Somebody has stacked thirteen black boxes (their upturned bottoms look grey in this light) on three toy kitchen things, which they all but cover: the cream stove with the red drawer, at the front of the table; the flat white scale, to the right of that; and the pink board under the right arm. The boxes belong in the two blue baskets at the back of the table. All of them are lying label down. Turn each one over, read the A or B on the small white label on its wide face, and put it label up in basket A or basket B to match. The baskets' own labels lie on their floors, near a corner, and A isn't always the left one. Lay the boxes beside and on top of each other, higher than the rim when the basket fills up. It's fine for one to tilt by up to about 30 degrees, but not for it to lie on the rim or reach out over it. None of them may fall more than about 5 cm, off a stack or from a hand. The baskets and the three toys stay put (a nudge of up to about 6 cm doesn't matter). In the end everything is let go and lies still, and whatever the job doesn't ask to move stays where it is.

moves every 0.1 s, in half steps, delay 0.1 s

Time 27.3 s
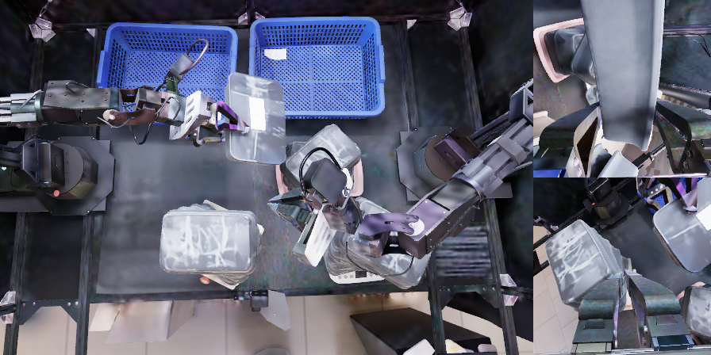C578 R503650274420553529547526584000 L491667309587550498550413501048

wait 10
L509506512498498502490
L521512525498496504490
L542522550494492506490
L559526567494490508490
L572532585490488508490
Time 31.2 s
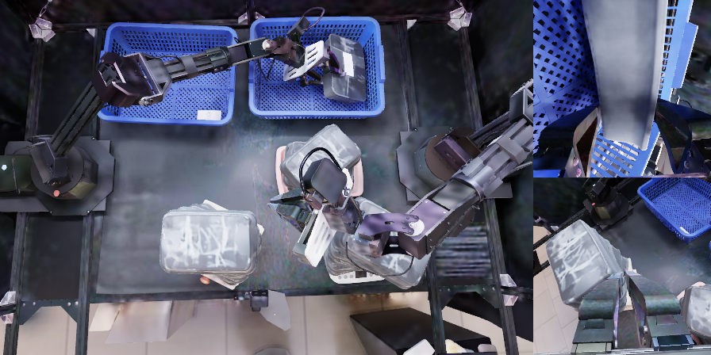C578 R503650274420553529547526584000 L549724365584554495554416500053

L509474486
L509476488
L506478490
L506478492
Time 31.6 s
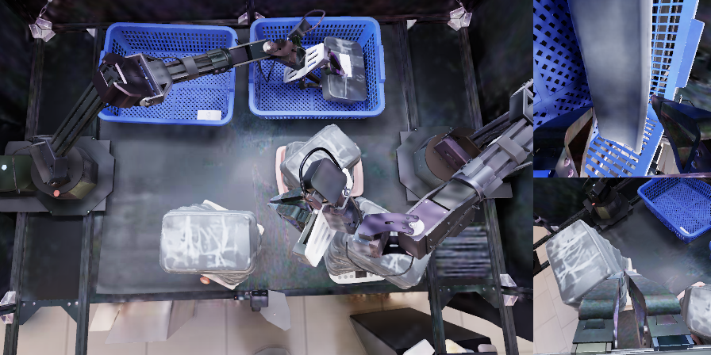C578 R503650274420553529547526584000 L549725364584554495554416500059

L504478496
L502480500
L496488500
L490492502
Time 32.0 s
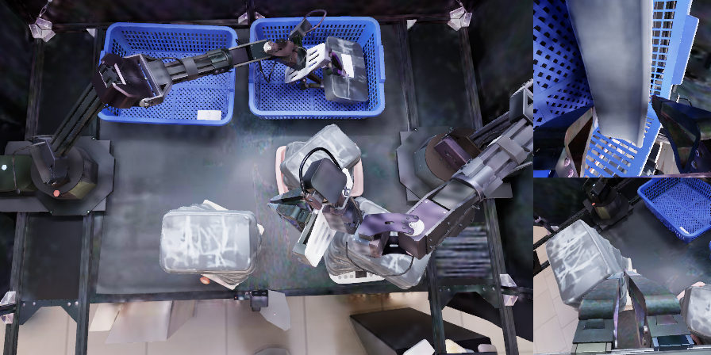C578 R503650274420553529547526584000 L549723363584553495553415500059

L472498503
L458500504
L450492508
L443484513
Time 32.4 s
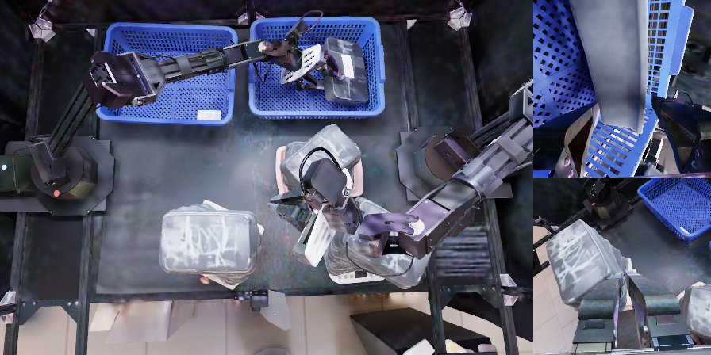C578 R503650274420553529547526584000 L546721361585553494553415498059

L449466516
L455454514
L465458510
L472470507
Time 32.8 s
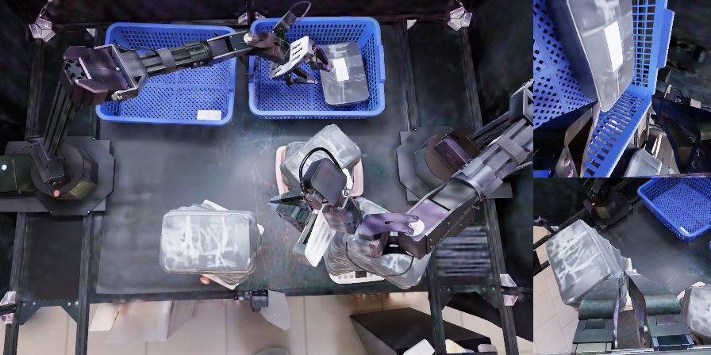C578 R503650274420553529547526584000 L539713362585552495552415499059

L482490507
L488504509
L489514512
L490514510
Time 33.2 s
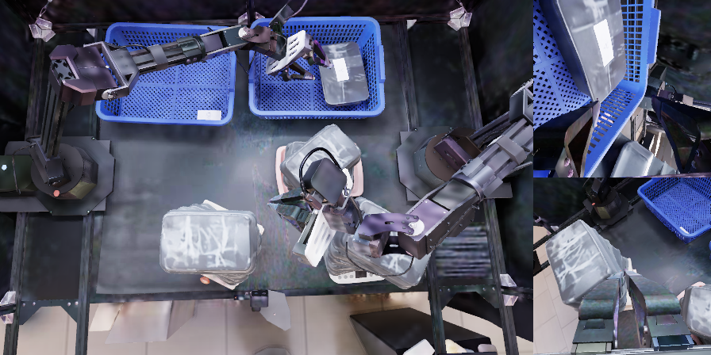C578 R503650274420553529547526584000 L537708362585552494552415499059

L490516510
L492512510
L494510510
L496508504
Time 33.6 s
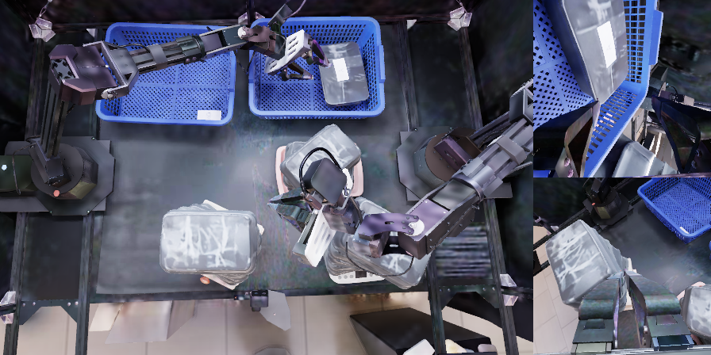C578 R503650274420553529547526584000 L536709363585552495552415499059

L498508500
L500506500
L500504500
L500506500
hold
L500506500
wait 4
L500504502
hold
hold
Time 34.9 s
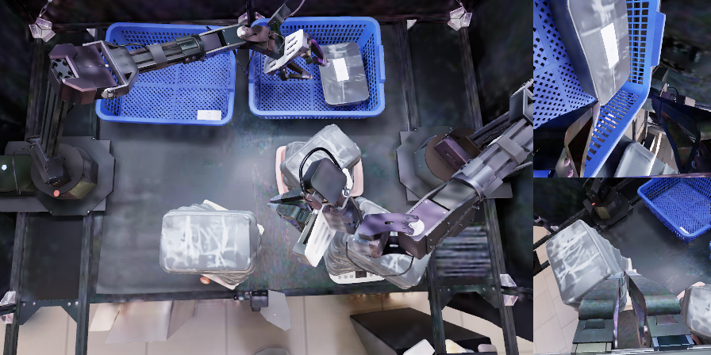C578 R503650274420553529547526584000 L536710363585553495553415500059

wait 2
L502496500
hold
R496500492 L495488486484498501500
R495500486502498500500 L489482473468496503500
R489500475502496500500 L478468455448492506500
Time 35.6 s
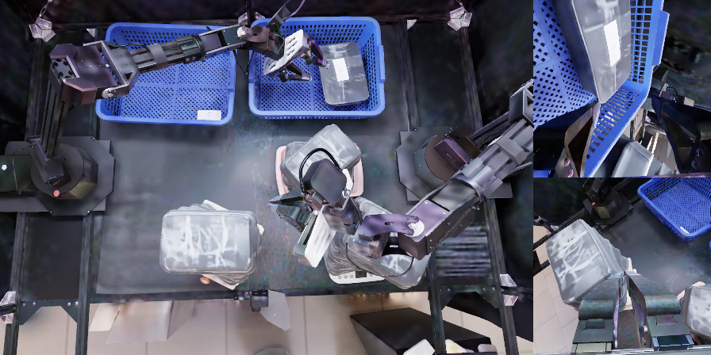C578 R503650273420553529547525584000 L535710362584553492554416506059

R485500469502494500500 L471452443436490507500
R480500459504490500500 L457438422419490512500
R476500449506488500500 L448432406407492520500
R471502439506488500500 L437430391403496528500
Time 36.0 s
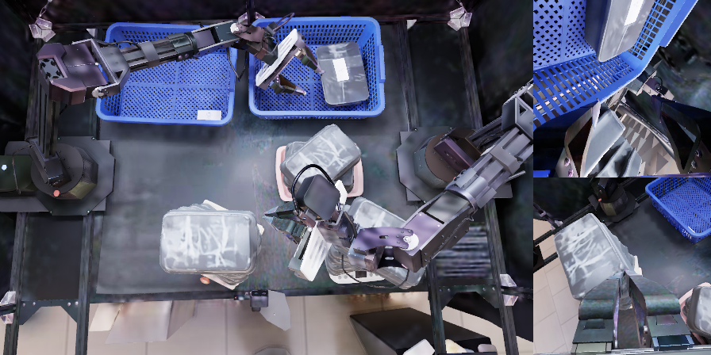C578 R501651267419553526544523587000 L530704351581552474558432544059

R469500431506486500500 L431432383402500534500
R467502426506486502500 L425434381404504540500
R465502424506486502500 L423434378406508546500
R465502424506486502500 L419436378410512552500
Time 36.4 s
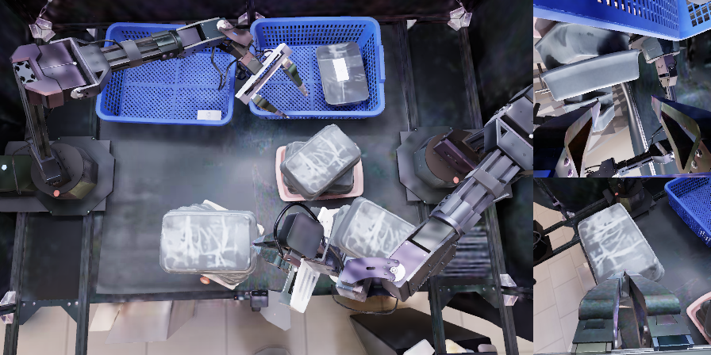C578 R496652255418552522537520591000 L518694332570545444567484572059

R465504426506486502500 L419436376413514558500
R467508432504488500500 L420442372417518564500
R467512438504492500500 L420442374421522569500
R470524455506498494500 L417444378427526575500
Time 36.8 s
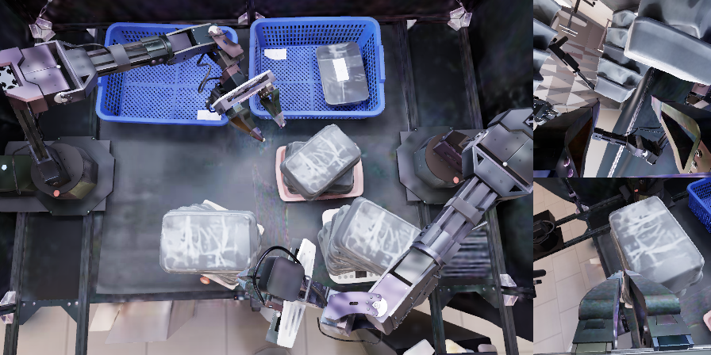C578 R490655243416552518530516594000 L505684313550531419565547559059

R473528471508504492500 L417444382432528579500
R478532489510508490500 L419448392440528579500
R484530503510510490500 L422450398446530578500
R490522510508510492500 L436460419459526566500
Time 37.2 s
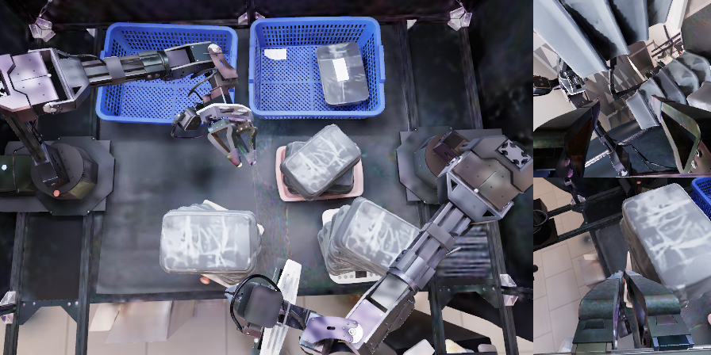C578 R485662237420555523532507594000 L491675294525514404537590523059

R489514512506510494500 L447468434468524555500
R493508514506508494500 L460476450478518543500
R493506514504506496500 L466480460482516535500
R493498514 L477488473489512522500
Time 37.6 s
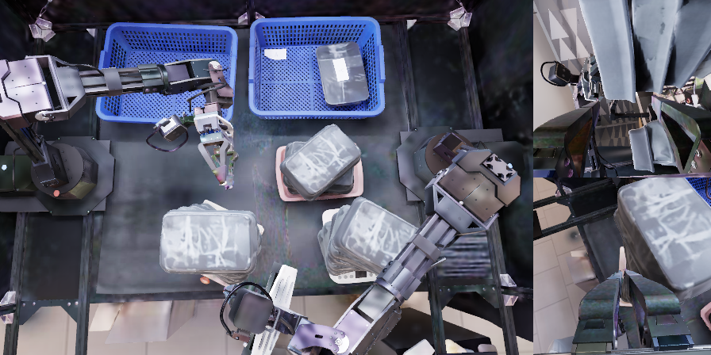C578 R484667238424557530536500593000 L483670284510503401509600504059

R493490514 L487494485491506512500
R493488514 L492498490496502508500
R496490510 L496500492496502508500
R496488510 L494500492496502508500
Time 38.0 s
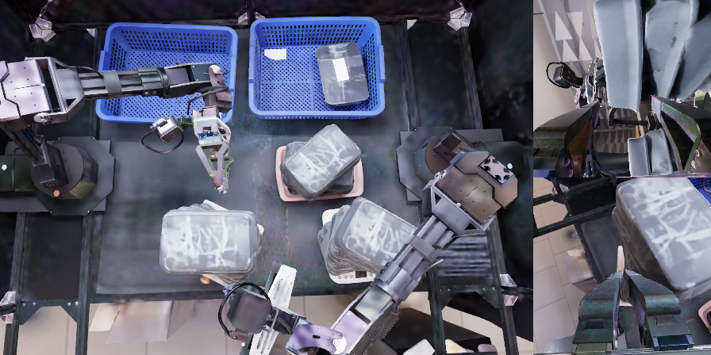C578 R484667238424558531537499593000 L481668282507501400504600501059

R496488510 L496500492496502506500
R496488508 L496500494
R498490506 L498500496
R500492504
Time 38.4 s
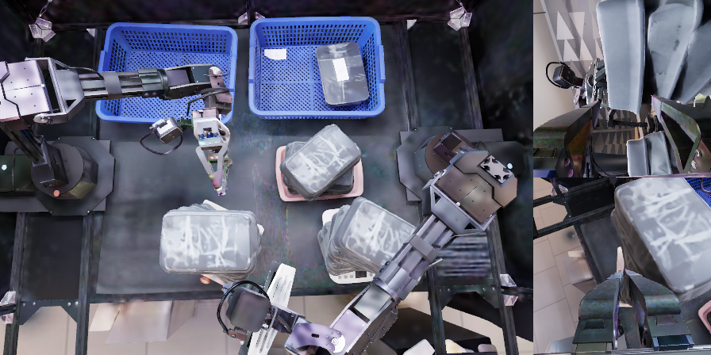C578 R483667239424558531538500593000 L481668281506500400502600500059

R502494502
R500494500
R502494500
R502494500
R502496500
R502494500
R502494500
R502496500
hold
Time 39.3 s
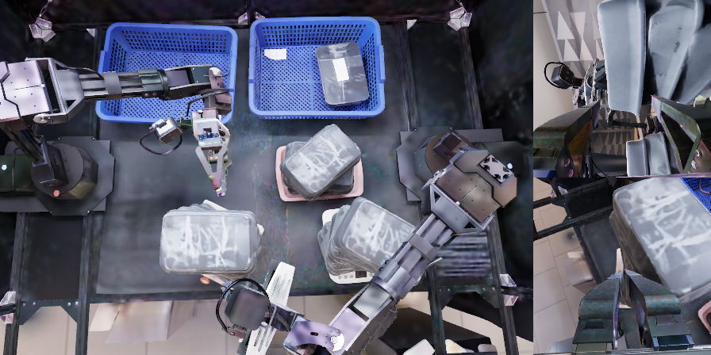C578 R483666240424557531538500593000 L481668281506499400501600499059

hold
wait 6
L500500490
L499502482
L497500472
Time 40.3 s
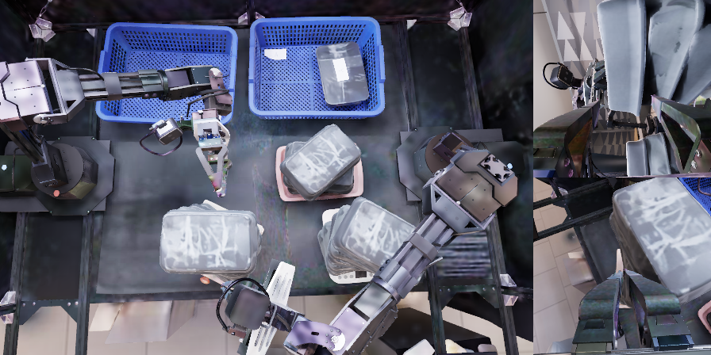C578 R483666240424557531538500593000 L481668280506499400501600499059

L497498468500502500500
L499498472
L499498478
L500500490
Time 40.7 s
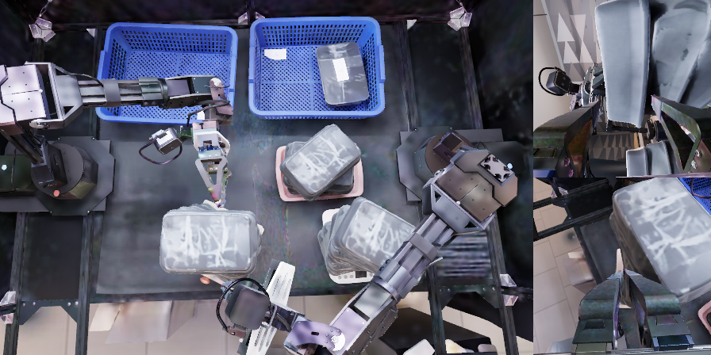C578 R483666240424557531538500593000 L481668275505499400501600499059

L498498496
R500504510500502500500
R499508520500504500500
R499512530
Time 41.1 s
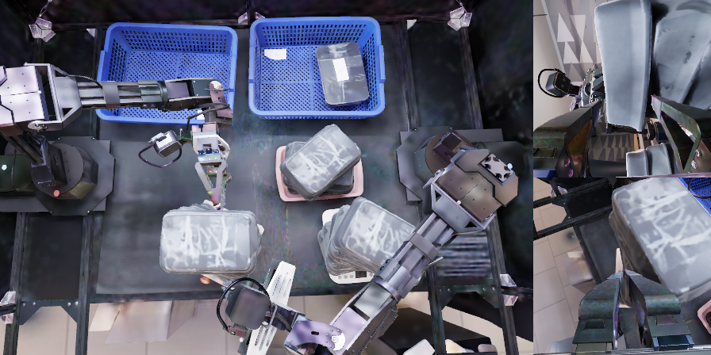C578 R483667240424558531538500593000 L480668274505499400501600499059

R496510538
R498504544
R502504540
R504498540
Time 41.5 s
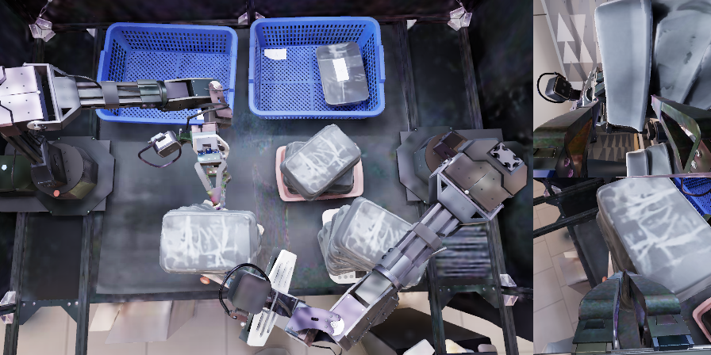C578 R484668245425558531539500592000 L480668274505499400501600499059

R504502542
R502504542
R500502540
R497504528
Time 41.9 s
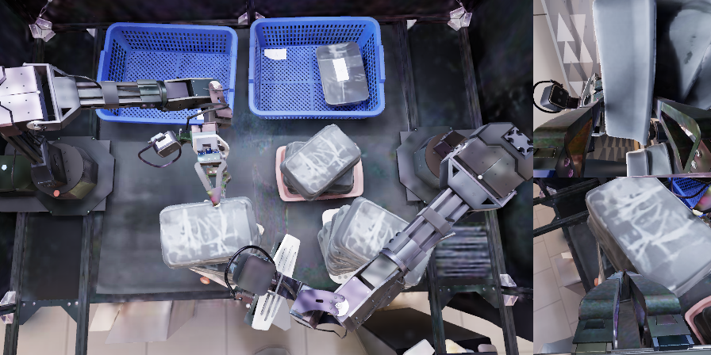C578 R486668251424558531538500592000 L480668274505499400501600499059

R495504516
R496506508
R498506506
R496504506 L500500500500500500460
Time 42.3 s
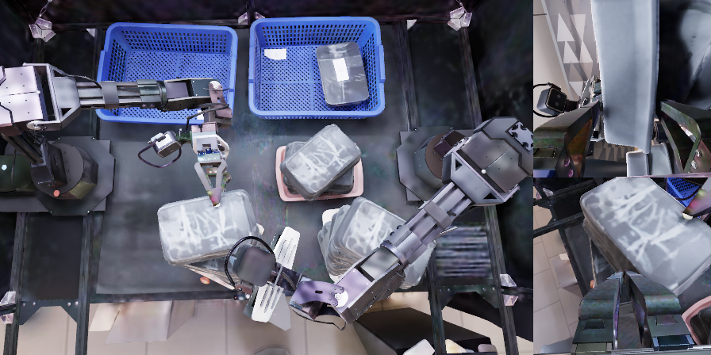C578 R485668253425558531539500592000 L480668274505499400501600499059

R496504506 L500502500500500500460
R496504502 L500500500500500500460
R498504502 L500502500500500500460
R498504504 L502500500500500500460
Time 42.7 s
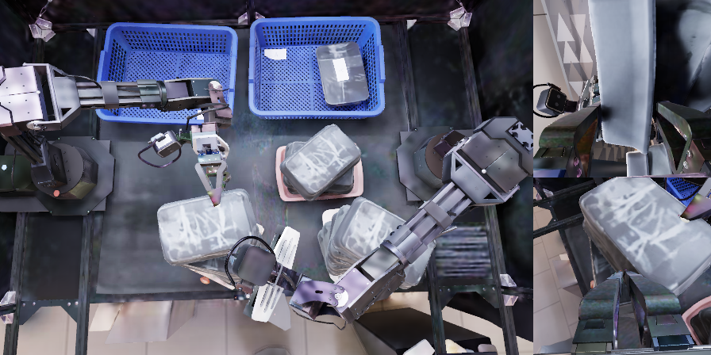C578 R485667253424557532539501592000 L480668274505499400501600499048

R498506502
R498506502
R498504502
hold
R498504502
hold
hold
R498504502
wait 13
R502496496 L499486512
R502494490 L497472522
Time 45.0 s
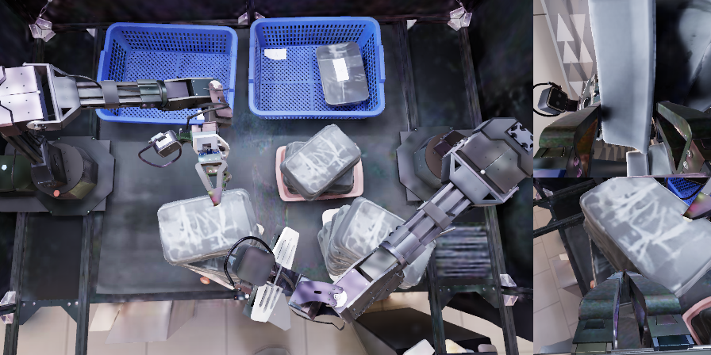C578 R485668253425557532539501592000 L481668274505500400501600500048

R507492480 L486454555501492518490
R510488466 L476446585504482534490
R516484453 L479442619515448523490
R521484443498496500500 L488448638528422505490
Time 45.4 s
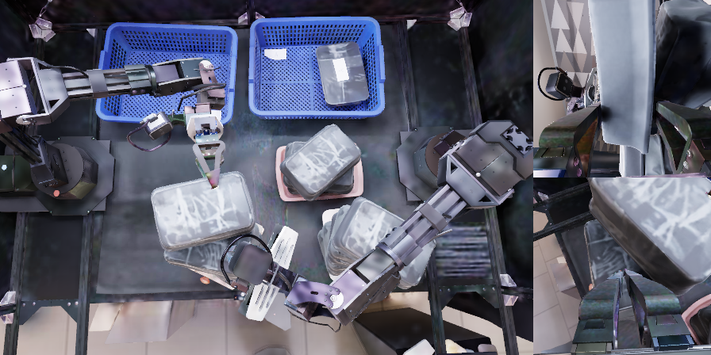C578 R484667254426557534542500591000 L479661284513502401488599501048

R530480457490506500500 L496466630547418480490
R537478476480516499500 L499482612564426465490
R534480510480514493500 L500498580580450454490
R529482531484508489500 L497508560592468452490
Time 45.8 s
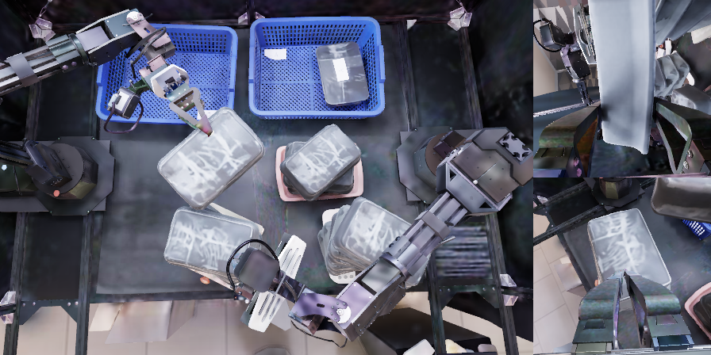C578 R487664252429561536549505587000 L479654305557524422497596527048

R524478551488502489500 L496518544600484456490
R519474565490500490500 L494522538604492463490
R517480561492496490500 L495530528606504469490
R517484557492494490500 L493536520607512475490
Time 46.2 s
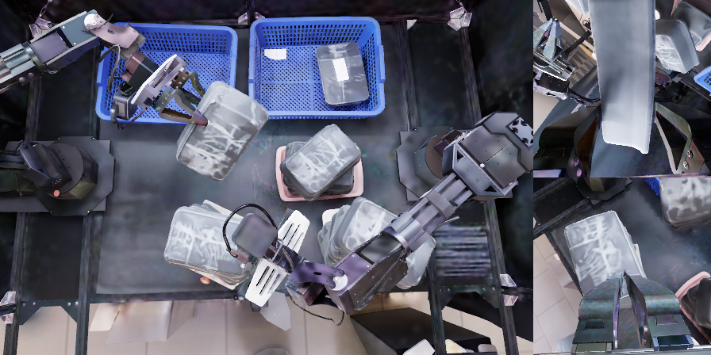C578 R489662263435568535553507584000 L478655313575545451516560579048

R516486553492494490500 L493540518609518481490
R516488547492494492500 L493542518609522485490
R514488541492496494500 L491546516611530491490
R512488535492494496500 L491550520610534495490
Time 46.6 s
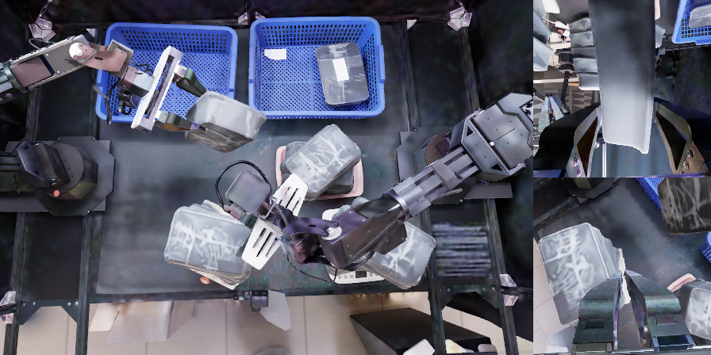C578 R489661275440573533553506584000 L477660315578558477532496595048

R513490527494494496500 L489554520608540501490
R513492521494494498500 L489554522608542505490
R512492511496494498500 L489552522606544509490
R512492507496494500500 L487550521602546511490
